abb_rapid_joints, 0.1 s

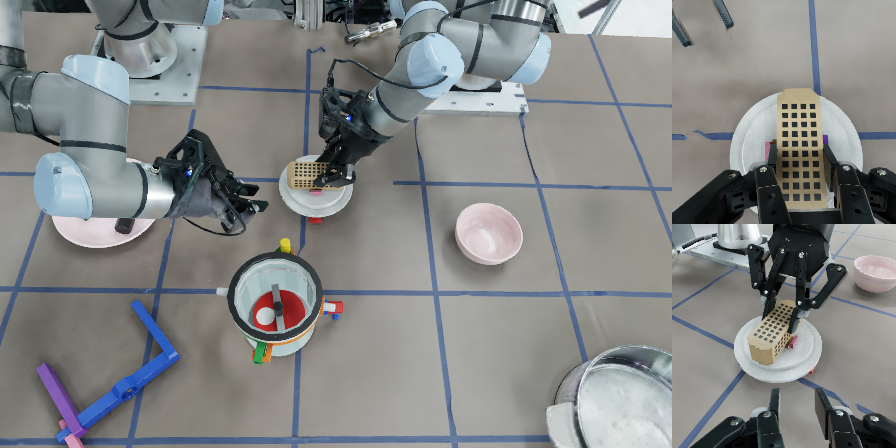R joints 88 -71 111 -99 -49 -135, 429 -80 111, -37 67 -64, 87 49 1, 33. L joints -102 -97 -136 -31 61 -284, 349 31 80, -1 -50 -87, -100 -1 1, 39. Camera 876 14 801, -50 5 -86, 1 100 5
T_ROB_R: MoveAbsJ [87.8,-71.0,111.0,-99.1,-49.4,-134.9], vmax, fine, tool0;
T_ROB_R: g_MoveTo 32.9;
T_ROB_L: MoveAbsJ [-101.9,-96.8,-135.7,-31.5,60.7,-283.6], vmax, fine, tool0;
T_ROB_L: g_MoveTo 38.7;

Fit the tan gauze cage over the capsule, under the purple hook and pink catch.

T_ROB_R: g_MoveTo 32.8;
T_ROB_L: g_MoveTo 7.7;
